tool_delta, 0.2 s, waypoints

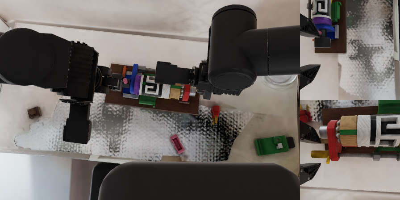R 149 786 234, 7 96 27, 12 -28 95, 42. L -118 715 191, 2 98 18, -99 0 12, 58. Camera 855, 0 98 21, 100 0 0

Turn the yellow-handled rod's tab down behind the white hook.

R501496500489500500499 L500500500500500500501
